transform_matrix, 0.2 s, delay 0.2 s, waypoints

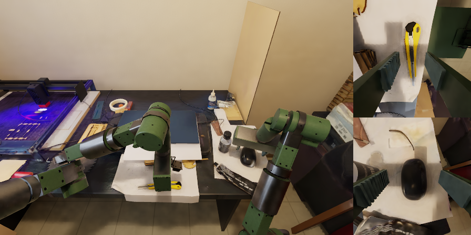R 549 -283 51, 42 -16 -89, -34 -94 1, 86. L 430 38 43, 0 0 -100, -100 -3 0, 42. Base. Head 0 40. Camera 137 -1 559, 77 0 -64, -1 -100 0
right matrix: 0.842 -0.340 0.418 0.549 -0.302 -0.940 -0.156 -0.283 0.447 0.005 -0.895 0.051; gripper: 0.086
left matrix: 0.028 -1.000 0.000 0.430 -1.000 -0.028 0.003 0.038 -0.003 0.000 -1.000 0.043; gripper: 0.042
base: 0.000 0.000 0.000
head: 0.000 0.697

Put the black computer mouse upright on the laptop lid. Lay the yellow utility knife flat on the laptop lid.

right matrix: 0.843 -0.340 0.417 0.549 -0.302 -0.941 -0.156 -0.284 0.445 0.006 -0.895 0.045
left matrix: 0.033 -0.999 0.006 0.429 -0.999 -0.033 0.000 0.037 0.000 -0.006 -1.000 0.034
